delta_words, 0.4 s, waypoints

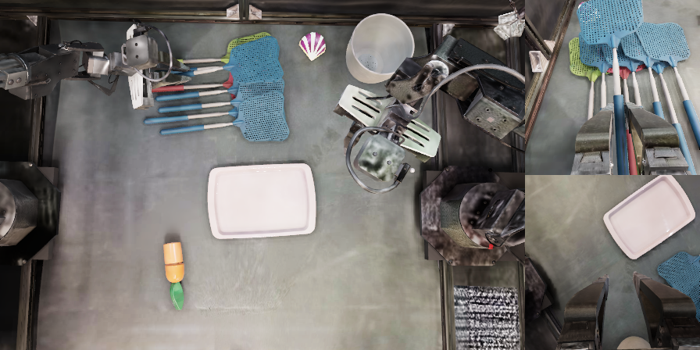R 178 636 95, -20 91 -36, -86 1 50, 26. L -125 797 282, 83 55 8, 7 3 -100, 11. Camera 854, 4 99 10, 100 -4 0

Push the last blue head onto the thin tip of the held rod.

R right 0 tipaway 0 open 1 L right 1 down 9 away 1 tipnear 2 ccw 1 tipright 1 close 11
